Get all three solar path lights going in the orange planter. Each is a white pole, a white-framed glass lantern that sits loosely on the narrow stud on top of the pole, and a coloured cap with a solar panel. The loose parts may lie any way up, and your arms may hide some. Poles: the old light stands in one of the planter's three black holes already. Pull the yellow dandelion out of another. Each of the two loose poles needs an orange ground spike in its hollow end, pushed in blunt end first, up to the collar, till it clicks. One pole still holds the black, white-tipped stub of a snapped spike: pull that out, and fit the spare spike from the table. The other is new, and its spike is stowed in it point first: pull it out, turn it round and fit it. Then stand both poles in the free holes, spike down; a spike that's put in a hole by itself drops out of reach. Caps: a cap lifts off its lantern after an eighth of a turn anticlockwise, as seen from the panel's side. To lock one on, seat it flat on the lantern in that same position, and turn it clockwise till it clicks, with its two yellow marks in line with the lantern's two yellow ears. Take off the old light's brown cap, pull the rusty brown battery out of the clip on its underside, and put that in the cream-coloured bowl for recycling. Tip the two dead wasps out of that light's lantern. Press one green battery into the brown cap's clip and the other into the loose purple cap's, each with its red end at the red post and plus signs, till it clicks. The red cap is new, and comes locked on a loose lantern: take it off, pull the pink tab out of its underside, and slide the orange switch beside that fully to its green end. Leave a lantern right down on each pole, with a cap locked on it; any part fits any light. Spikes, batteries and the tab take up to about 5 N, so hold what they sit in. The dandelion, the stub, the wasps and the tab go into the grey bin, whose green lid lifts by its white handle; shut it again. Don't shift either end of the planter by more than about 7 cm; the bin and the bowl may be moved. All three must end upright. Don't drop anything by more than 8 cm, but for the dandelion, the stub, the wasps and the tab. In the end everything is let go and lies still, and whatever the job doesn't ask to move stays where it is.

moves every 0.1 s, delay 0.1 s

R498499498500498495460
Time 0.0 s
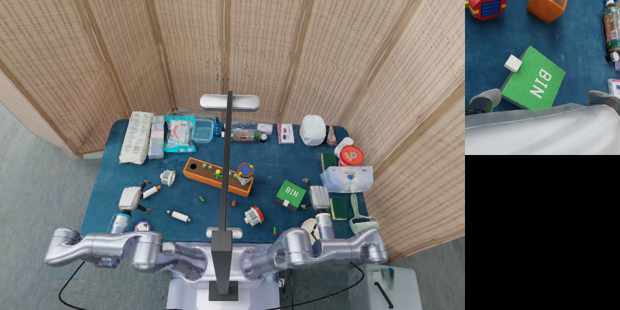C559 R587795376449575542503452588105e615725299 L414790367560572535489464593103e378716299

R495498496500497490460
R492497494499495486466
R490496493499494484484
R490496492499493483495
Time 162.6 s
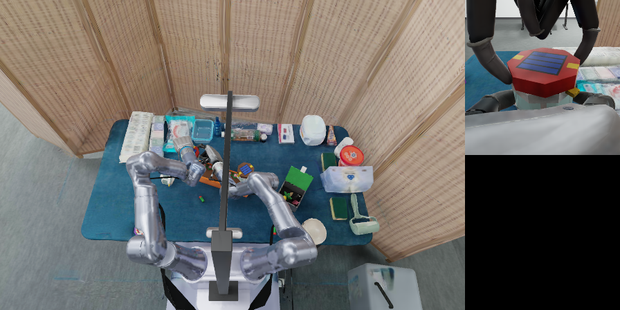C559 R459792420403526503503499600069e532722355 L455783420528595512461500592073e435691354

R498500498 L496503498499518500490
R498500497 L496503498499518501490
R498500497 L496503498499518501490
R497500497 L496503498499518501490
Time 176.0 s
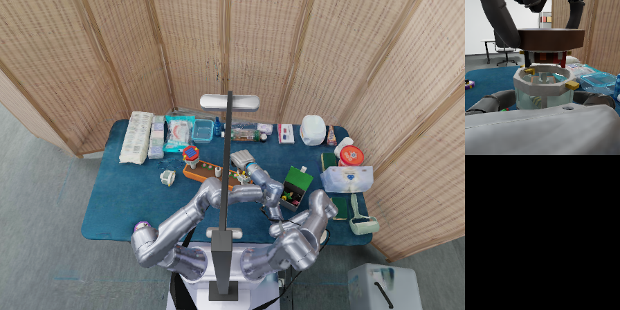C559 R522792396406500534534500594069e588741340 L519774398522597513457498590073e492700333

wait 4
R500500500500500497490 L500496500
R501500501500500495490 L500492500
R501496501 L500490500
R500493501 L500490500
R499490501 L500491500
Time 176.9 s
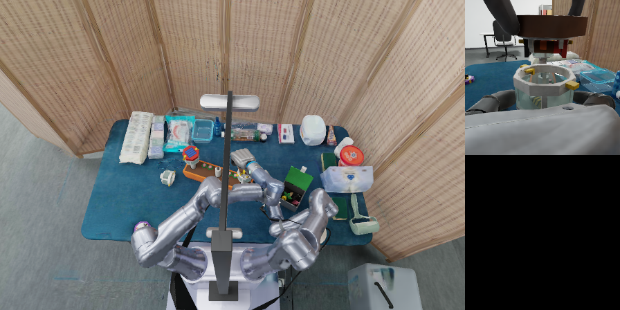C559 R523792396406504534534499594069e589740340 L519771398522597513457498590073e491699333

R499488501 L501491500
R500489501 L501494500
R500490501 L500495501
R499491501 L500496500
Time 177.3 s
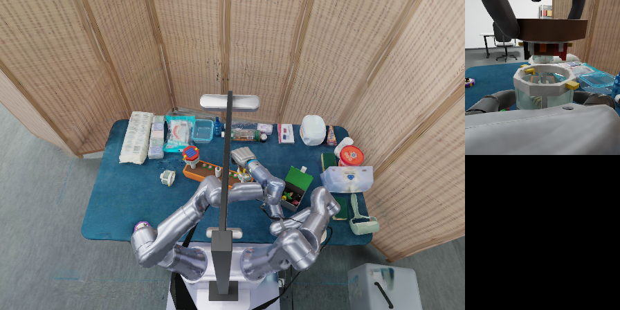C559 R523788396406504534534499594069e589738341 L519768398522597513457498590073e491697333

R499493501 L500498500
R499496501
hold
hold
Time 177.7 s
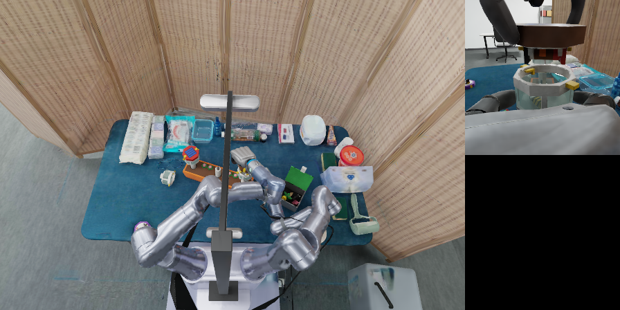C559 R523786396406504534534499594069e590736341 L519767398522597513457498590073e490696333

hold
R507492499501500498490 L499498502501501494490
R515485497502500495490 L499497504502502489490
R526484494503499491490 L496496505502503489490
R532487492502499488490 L497498505502503489490
R535489493502500487490 L497498504502503489490
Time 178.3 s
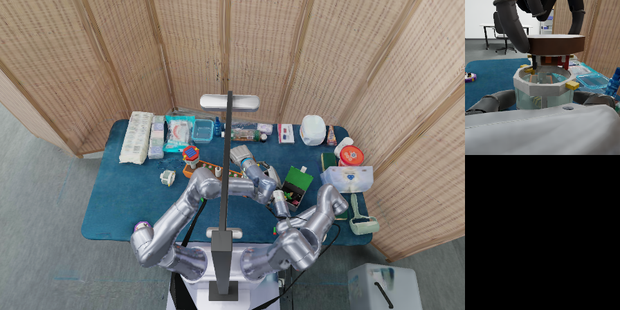C559 R530781395406512533532493594069e594729340 L519766400537592515458502591073e483689337

R533488493503499488490 L497498504502503489490
R534489492503499488490 L497497505503503488490
R534490491502499487490 L496498505503502488490
R535494491502499487490 L495498504502502489490
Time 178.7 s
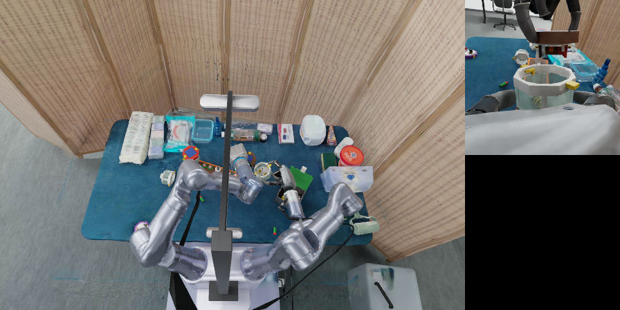C559 R543776392410527533529484594069e601717336 L519764402554582518462505592073e474683340

R536498491503499487490 L496498505502503489490
R534502491502499487490 L496498505502503489490
R533507492502499487490 L495499504502502489490
R533513493502499487490 L495499504502502489490
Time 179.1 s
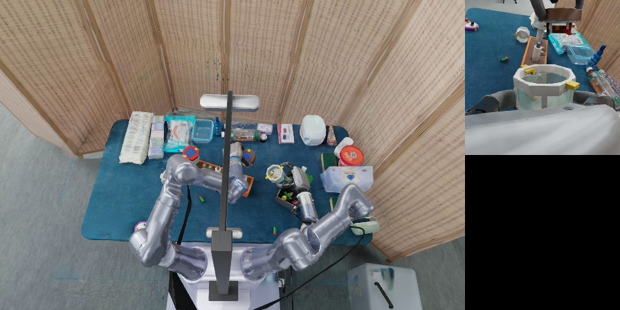C559 R557775388415542533524475594069e605710331 L519763404569570519466508594073e466680343

R534516492502499487490 L495500504502503489490e479504512
R521510495502500492490 L495501502501502494490e486504509
R519513495502500493490 L494504499500502494490
R523519494502499492490 L496503498501503489490
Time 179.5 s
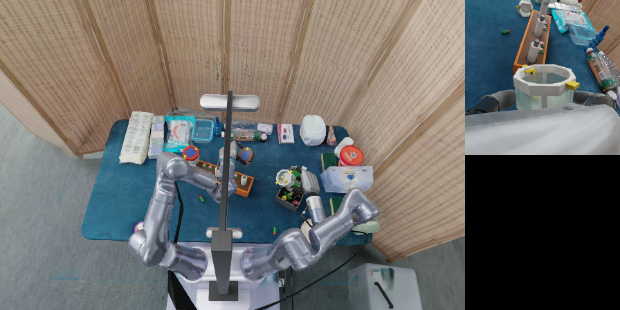C559 R568780386422553534519469593069e607710327 L518762405578559518470510595073e459681347

R529524493501499490490 L491506498500503489490
R527524493502499490490 L487510495498504489490
R526524493502499489490 L484513492497505488490
R522521494502500491490 L484514491497504490490
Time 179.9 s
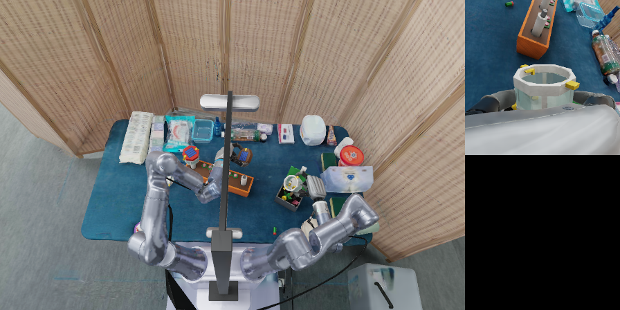C559 R577788384429561534514465592069e609715325 L516763404588546515476514596073e451684350

R522520495503499490490 L481519487496505490490
R524522494503499486490 L478522483495507488490
R518517495502500489490 L478522486494504492490
R512512497502500490490 L480521486494504493490
